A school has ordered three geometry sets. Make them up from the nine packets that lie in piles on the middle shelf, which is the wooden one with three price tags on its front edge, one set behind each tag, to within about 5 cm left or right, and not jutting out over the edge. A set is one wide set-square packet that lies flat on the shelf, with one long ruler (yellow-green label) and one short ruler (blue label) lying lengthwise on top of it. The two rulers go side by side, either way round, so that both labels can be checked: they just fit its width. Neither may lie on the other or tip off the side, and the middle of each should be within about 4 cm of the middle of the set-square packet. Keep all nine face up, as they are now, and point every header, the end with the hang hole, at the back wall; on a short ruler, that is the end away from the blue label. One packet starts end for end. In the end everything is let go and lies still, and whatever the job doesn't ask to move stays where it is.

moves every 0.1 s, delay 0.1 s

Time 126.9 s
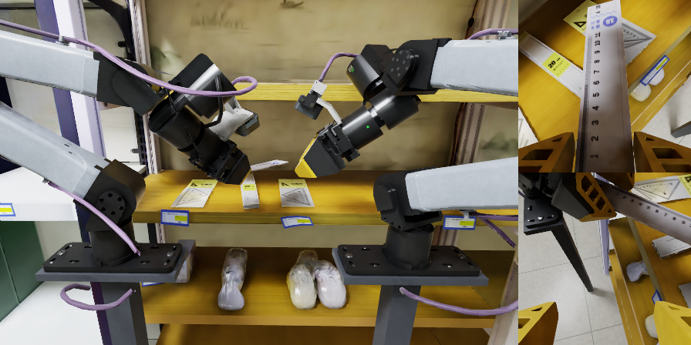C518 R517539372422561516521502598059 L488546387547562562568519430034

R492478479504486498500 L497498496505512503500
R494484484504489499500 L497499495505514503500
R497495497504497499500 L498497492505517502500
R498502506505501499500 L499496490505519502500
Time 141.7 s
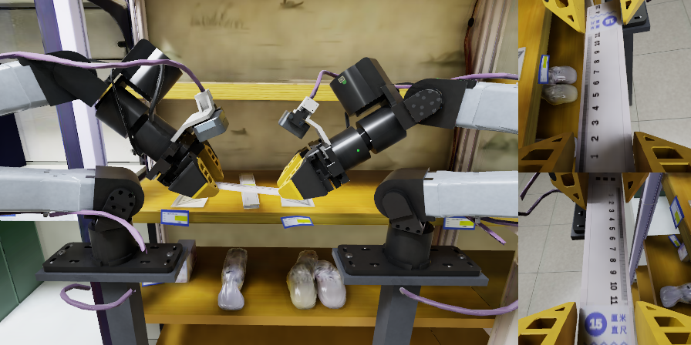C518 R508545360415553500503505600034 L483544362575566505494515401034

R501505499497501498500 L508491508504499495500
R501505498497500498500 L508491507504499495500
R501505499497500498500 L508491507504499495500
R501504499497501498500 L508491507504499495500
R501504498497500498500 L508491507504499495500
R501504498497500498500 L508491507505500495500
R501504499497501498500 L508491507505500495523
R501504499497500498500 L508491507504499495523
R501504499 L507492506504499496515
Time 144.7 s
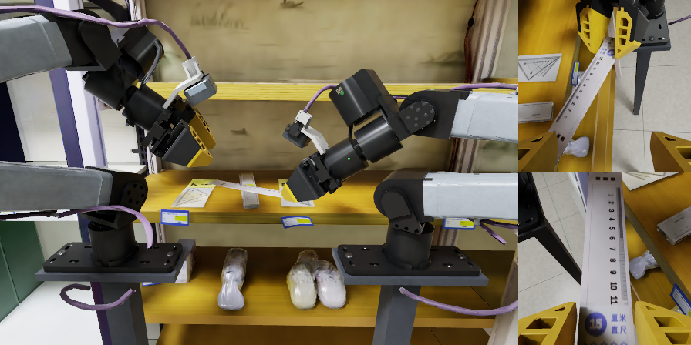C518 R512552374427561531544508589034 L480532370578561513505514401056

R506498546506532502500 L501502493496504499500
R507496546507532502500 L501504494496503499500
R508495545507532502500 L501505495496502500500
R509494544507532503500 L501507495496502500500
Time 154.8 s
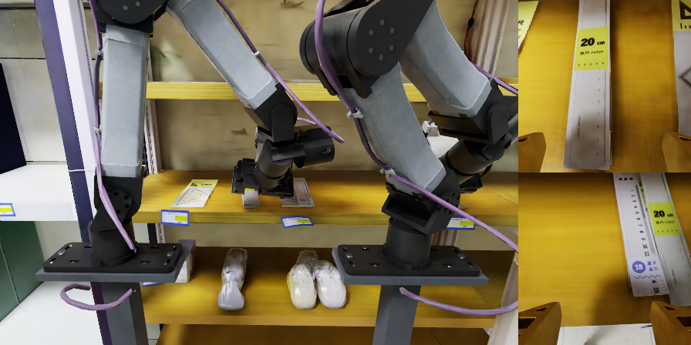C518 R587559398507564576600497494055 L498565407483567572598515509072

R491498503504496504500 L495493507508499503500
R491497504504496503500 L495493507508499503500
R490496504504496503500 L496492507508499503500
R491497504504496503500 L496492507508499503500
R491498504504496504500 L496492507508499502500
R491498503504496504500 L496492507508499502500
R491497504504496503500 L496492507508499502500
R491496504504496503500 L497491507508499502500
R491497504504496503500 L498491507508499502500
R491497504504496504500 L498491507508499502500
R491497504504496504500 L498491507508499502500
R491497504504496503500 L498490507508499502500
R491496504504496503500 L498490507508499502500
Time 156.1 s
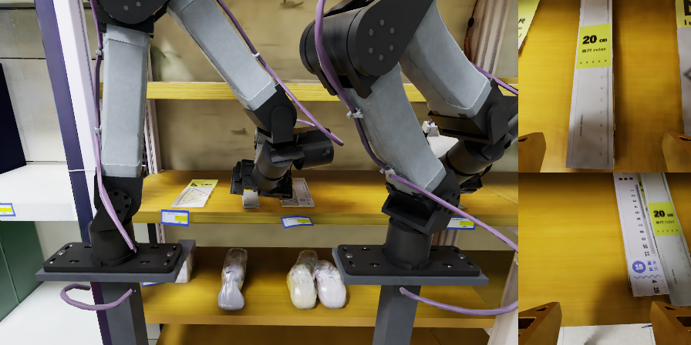C518 R587559398507564576600497494055 L497566407482567572598516509072

R491497504504496503500 L498491507508499501500
R491497504504496504500 L498492506507499501500
R491497504504496504500 L498492506507499501500
R491497504504496503500 L498492506507499501500
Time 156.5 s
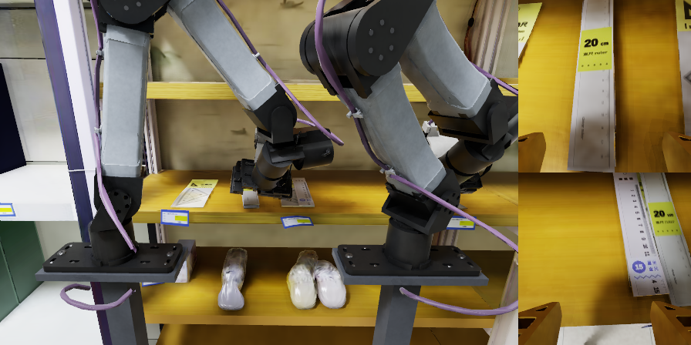C518 R587559398507564576600497494055 L497565408482566573598517509072

R491496504504496503500 L498492506507499501500
R491496504504496503500 L498492506507499501500
R491497504504496504500 L498492506506499501500
R491497504504496504500 L499493506506499501500
R491497504504496503500 L499494505506499501500
R491496504504496503500 L499494504505499500500
R491496504504496503500 L499494504505499500500
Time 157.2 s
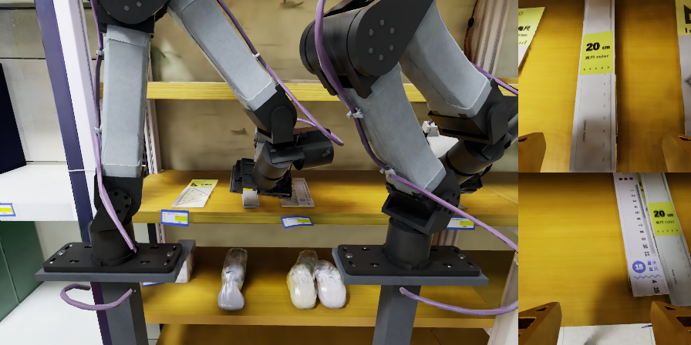C518 R587559398507564576600497494055 L497565408481564574598517510072

R491497504504496504500 L499494504505499500500
R491497504504496504500 L499494504505500500500
R491497504504496503500 L499494504505500500500
R491496504504496503500 L500494504504500500500
R491497504504496503500 L501494504504500500500
R491497503504496504500 L501493504505500500500
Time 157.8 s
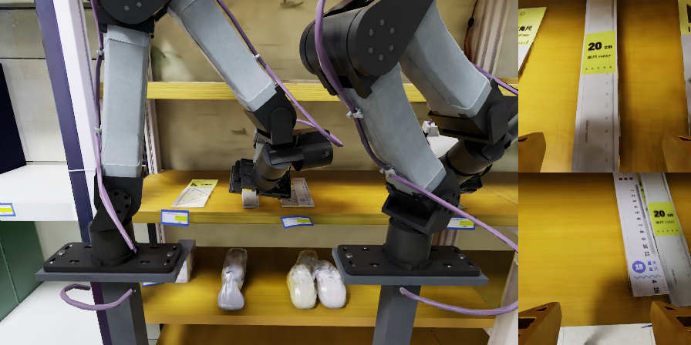C518 R587559398507564576600497494055 L496565408481564574598518510072

R491497504504496504500 L501493504505500500500
R491497504504496503500 L501493504505500500500
R491496504504496503500 L501493504504500499500
R491497504504496503500 L501494504504500499500
R491497504504496504500 L502494503504500499500
R491497504504496504500 L502494503504500499500
R491497504504496503500 L501495503503500499500
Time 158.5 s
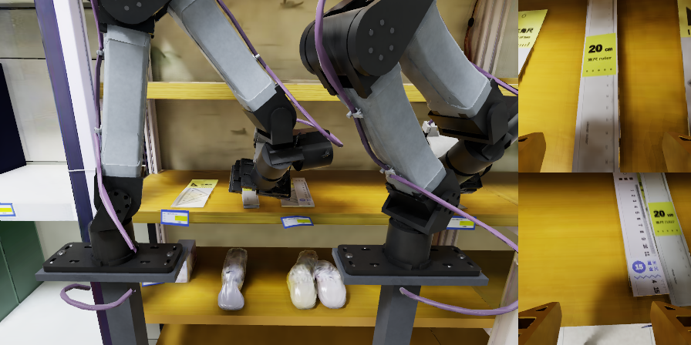C518 R587559398507564576600497494055 L496565408481563575598518510072

R491496504504496503500 L501495503503500499500
R491496504504496503500 L501495503503500499500
R491497504504496504500 L502495503503500499500
R491497504504496504500 L502495503503500499500
R491497504504496503500 L502495503503500499500
R491496504504496503500 L502495503503500499500
R491497504504496503500 L502495503503500499500
R491497504504496504500 L502496502
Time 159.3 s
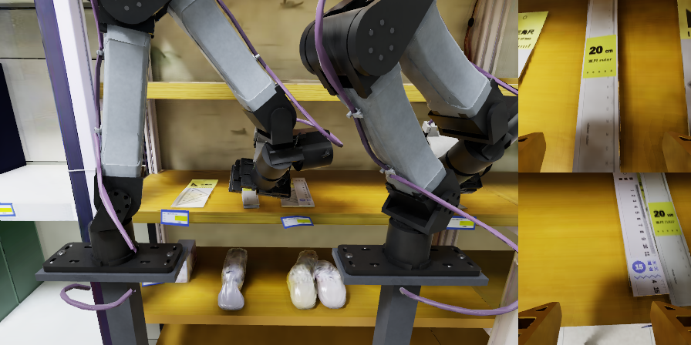C518 R587559398507564576600497494055 L496564409481563576598518510072

R491497504504496504500 L501496502
R491497504504496503500 L501497501
R491496504504496503500 L501498501
R491496504504496503500 L501498500
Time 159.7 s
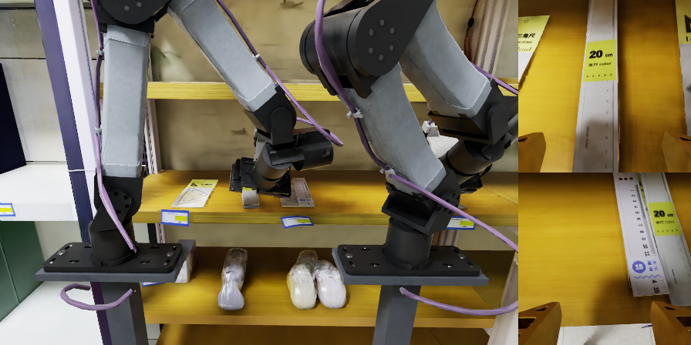C518 R587559398507564576600497494055 L496564409481562576598517511072

R491497504504496504500 L501505497502499497500
R491497504504496504500 L501511494503499495500
R491497504504496503500 L500513493503499495500
R491496504504496503500 L500515496501499497500
R491497504504496503500 L501513499
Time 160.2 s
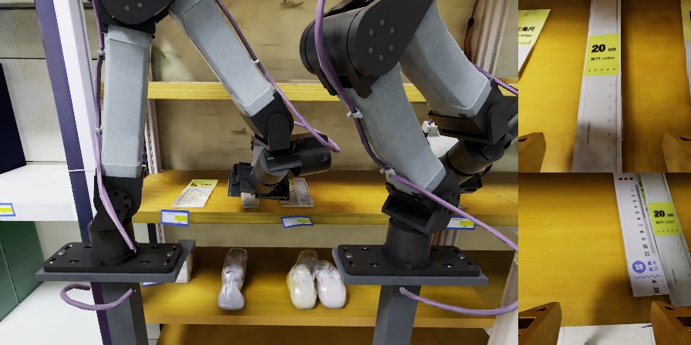C518 R587559398507564576600497494055 L496566408481561577598515512072

R491497504504496504500 L501510501
R491497504504496504500 L500510501499500500500
R491497504504496503500 L500511501
R491496504504496503500 L499512501
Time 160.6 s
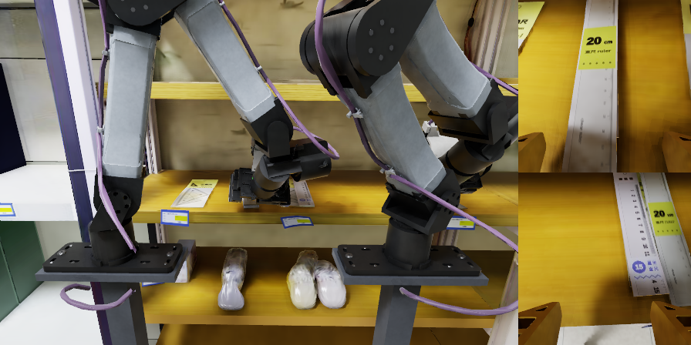C518 R587559398507564576600497494055 L496569408482560578598513512072

R491496504504496503500 L498511500
R491497504504496504500 L498508500
R491497504504496504500 L498506499
R491497504504496503500 L498506499
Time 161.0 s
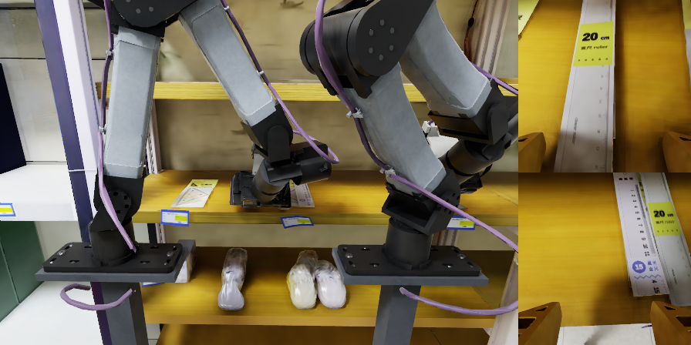C518 R587559398507564576600497494055 L497570409483560578599512512072

R491496504504496503500 L497506499498500502460
R491497504504496503500 L497506499498500502460
R491497504504496504500 L497506499498500502475
R491497504504496504500 L498505499498500501495
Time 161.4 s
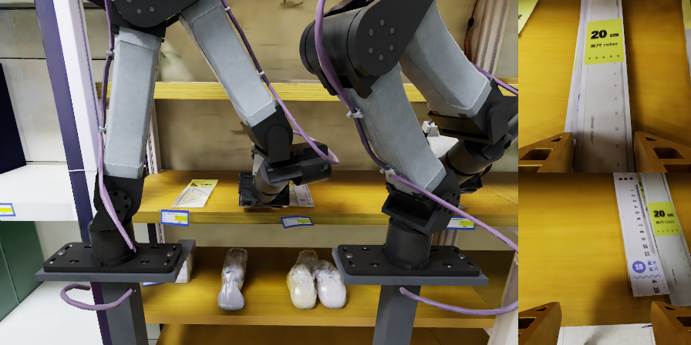C518 R587559398507564576600497494055 L497570409483560578598512512035

R491497504504496503500 L498505499498500501495
R491496504504496503500 L497505499498500501495
R491496504504496503500 L497505499498500501506
R491497504504496503500 L497505499
R491497504504496504500 L498502499
R491497504504496504500 L497500499
R491497504504496504500 L498500498
R491496504504496503500 L498500498
R491496504504496503500 L498500498
R491496504504496503500 L498500498
R491497504504496504500 L498500498
R491497504504496504500 L498500498
R491497504504496503500 L498500498
R491496504504496503500 L498500498
R491497504504496503500 L498500498
R491497504504496504500 L498500498
R491497504504496504500 L498500498
R491497504504496503500 L499500498
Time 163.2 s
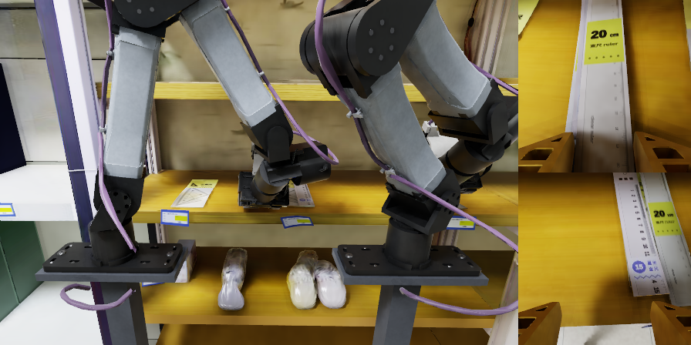C518 R587559398507564576600497494055 L496570409482560578598513513034

R491496504504496503500
R491496504504496503500
R491497504504496504500
R491497504504496504500
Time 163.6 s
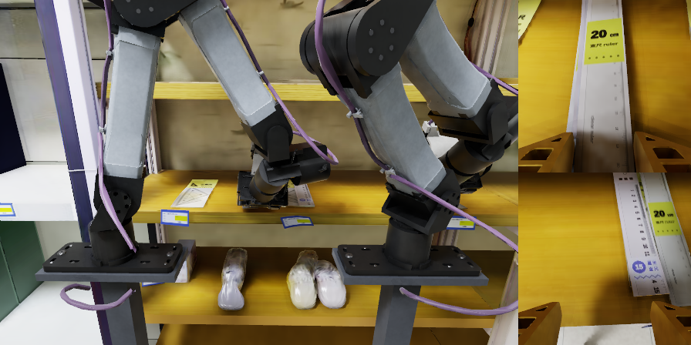C518 R587559398507564576600497494055 L496570408482561577598514512034

R491497504504496503500
R491496504504496503500
R491497504504496503500
R491497504504496504500
R491497504504496503500
R491497504504496503500
R491497504504496503500
R491498503504496504500
R491497504504496504500
R491497504504496503500 L506485502500500498500
R491496504504496503500 L510469503501500496500
R491497504504496503500 L516465501501504496500
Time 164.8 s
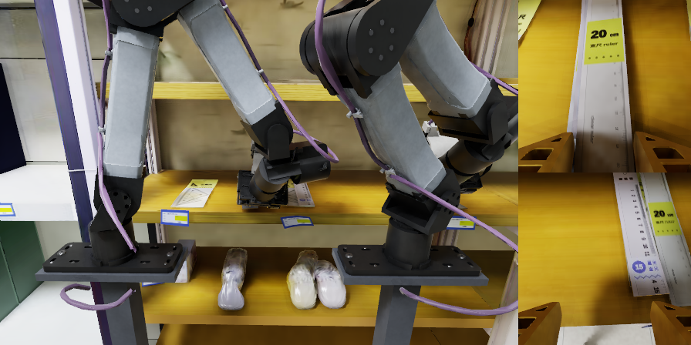C518 R587559398507564576600497494055 L496569408482562576598513512034

R491497504504496504500 L518467499503507498500
R491497504504496504500 L526480498504511502500
R491497504504496503500 L534489498505513503500
R491496504504496503500 L536492500505513503500
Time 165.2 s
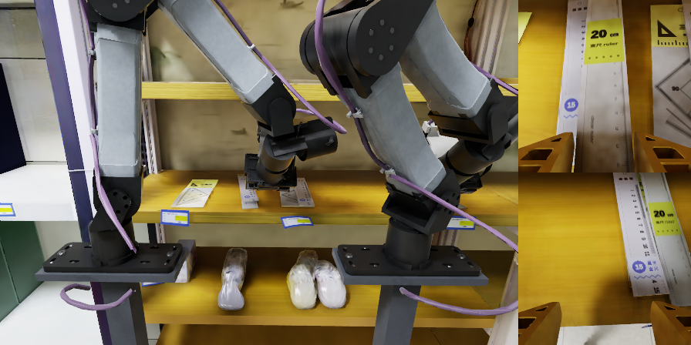C518 R587559398507564576600497494055 L502561407490565576599508506034

R491496504504496503500 L535498503506508503500
R491497504504496504500 L531503505505504503500
R491497504504496504500 L530504506506502502500
R491497504504496503500 L521502505506501501500
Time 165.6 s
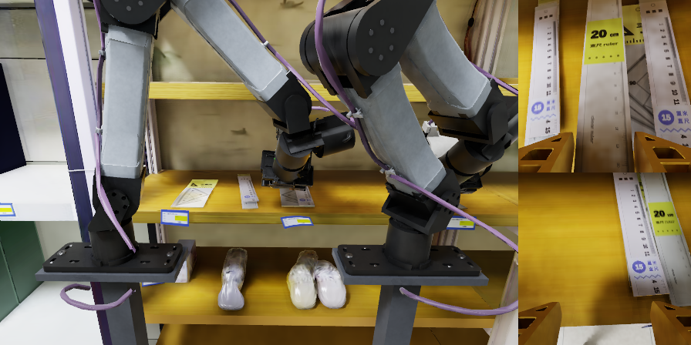C518 R587559398507564576600497494055 L512560407495565576599511498034

R491496504504496503500 L511505505506500502500
R491497504504496503500 L504508505506500502500
R491497504504496504500 L503510506505500503500
R491497504504496504500 L502510506506500502500
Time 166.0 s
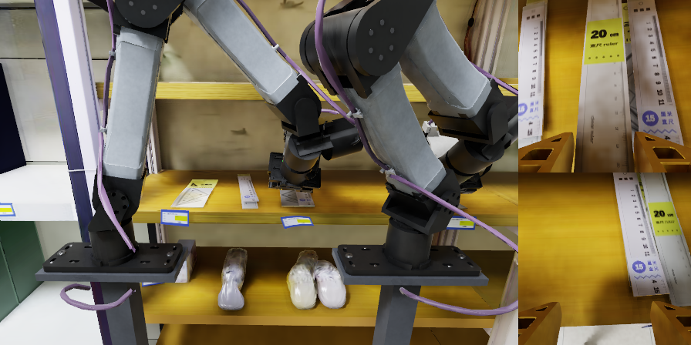C518 R587559398507564576600497494055 L514561407495565576599511497034

R491497504504496503500 L502511507506501502500
R491496504504496503500 L502512506506501502500
R491497504504496503500 L501514506505501502500
R491497504504496504500 L500513506505500502500
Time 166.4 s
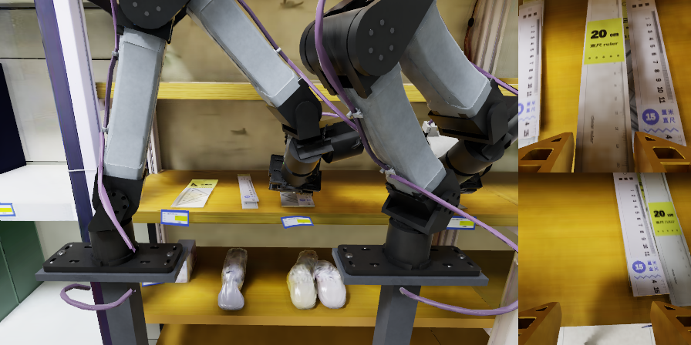C518 R587559398507564576600497494055 L515563407495565576599513496034

R491497504504496504500 L500510506505500502500
R491497504504496503500 L500508506506499501500
R491496504504496503500 L499507506506499501500
R491496504504496503500 L499507506506499501500
R491497504504496503500 L499507506506499501500
R491497504504496504500 L499506506506499501500
R491497504504496504500 L500506506506499501500
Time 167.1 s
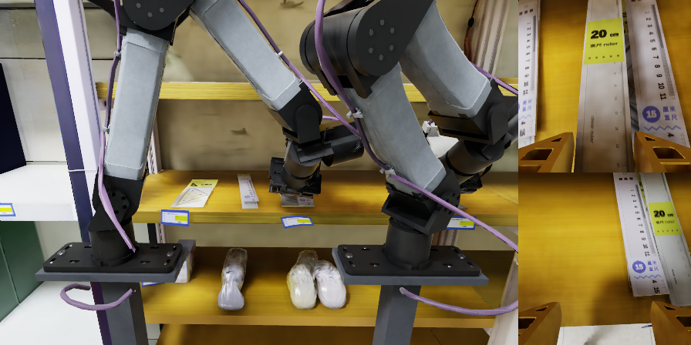C518 R587559398507564576600497494055 L515564407495566575599514495034

R491497504504496504500 L499504506506499501500
R491496504504496503500 L500502506506499500500
R491496504504496503500 L500501506506499500500
R491496504504496503500 L499501506506499500500
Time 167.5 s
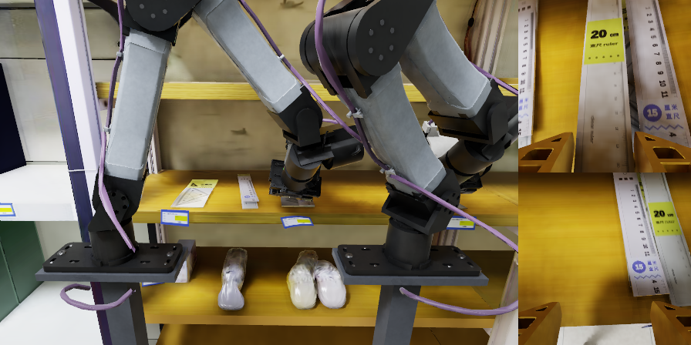C518 R587559398507564576600497494055 L515565407494566575599514495034

R491497504504496503500 L499501506506499500500
R491497504504496504500 L499501506506499500500
R491497504504496504500 L499501506506499501500
R491497504504496504500 L499501506506499501500
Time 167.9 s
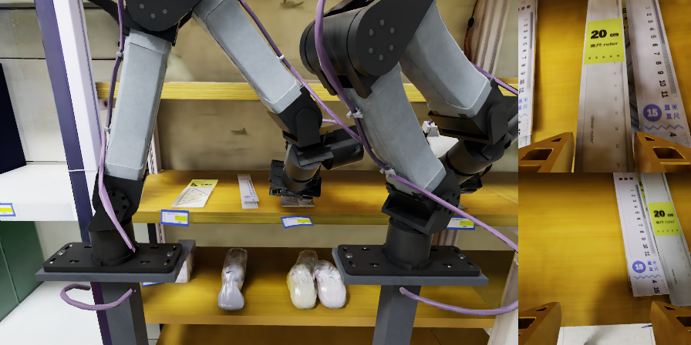C518 R587559398507564576600497494055 L515566407495566575599514495034

R491496504504496503500 L499501506506499501500
R491496504504496503500 L499501506506499501500
R491496504504496503500 L499501506506499501500
R491497504504496504500 L499501506506499501500
R491497504504496504500 L499500506506499501500
R491497503504496503500 L499498505505499500500
R492496503504496503500 L500497503504500500500
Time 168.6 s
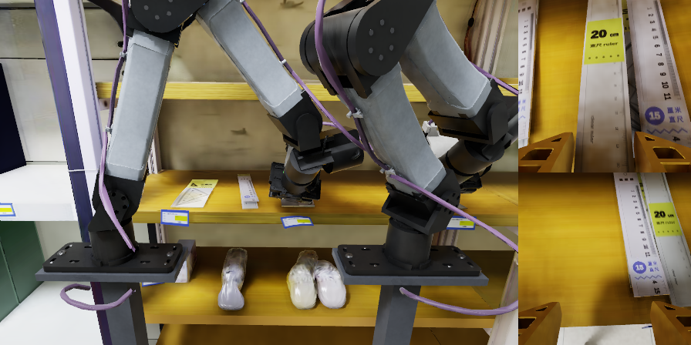C518 R587559398506564576600497494055 L514567408494564577599515496034

R492497503503496503500 L500497502
R492498503503496503500 L499498502
R492496503503497503500 L500498502
R492496503503497503500 L500498501
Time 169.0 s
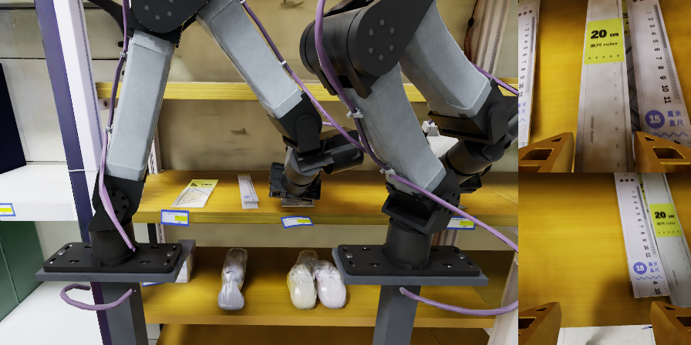C518 R587559398506564577600497494055 L514566408494562578599515496034

R492497503503497503500 L500497501
R492498503503496503500 L500497501
R492498503503497503500 L500499501
R492497503503497503500 L500501501
R492497503503497503500 L500502501
R492498502503497503500 L499503501
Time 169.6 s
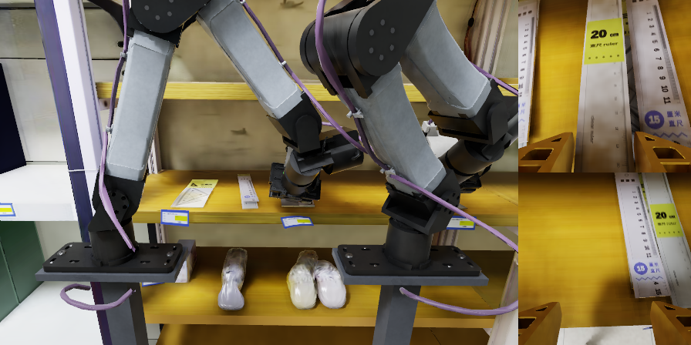C518 R587559398506564577600497495055 L515567408494562578599514496034

R492498502503497503500 L499501501501500500514
R492498502503497503500 L500500501501500500511
R492498502503497503500 L500499501501500500507
R492498502503497504500
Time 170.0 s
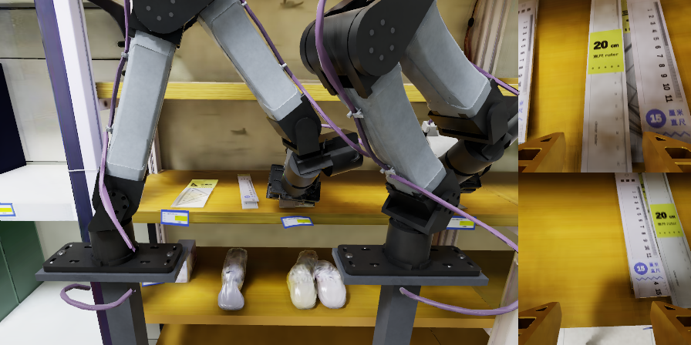C518 R586559399506564577600497495055 L514567408494562578599514496046

R493499502503497503500
R494500501502498503500
R495500501501498502500 L503482502502499498500
R496500501 L507466503502499496500
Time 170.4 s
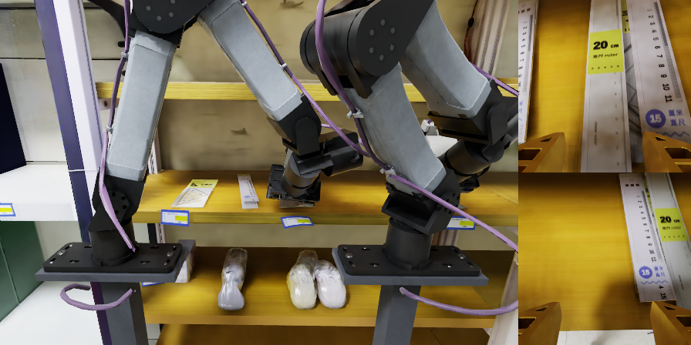C518 R586559399504562578600499496055 L514567408494562578599514496046

R496500501 L501463506504494494507
R497500500 L493461508505490492507
R497500500 L475472508504486494519
R497500500 L462484506502483497515
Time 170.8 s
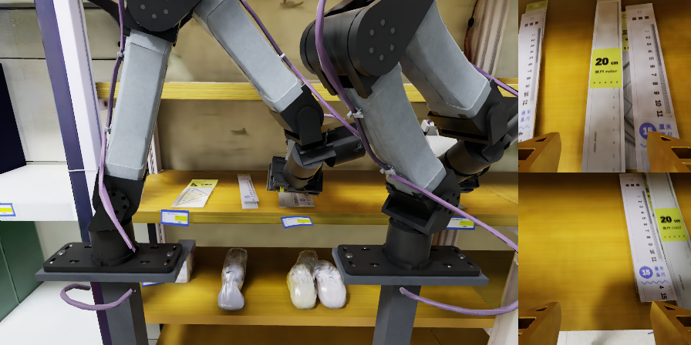C518 R585559399504562578600499496055 L515562410493560579599511501055

R496500501 L463490503501486498508
R496499501 L463495504500490498500
R497500500 L467496507499493496500
R497500500 L473495510500495494500
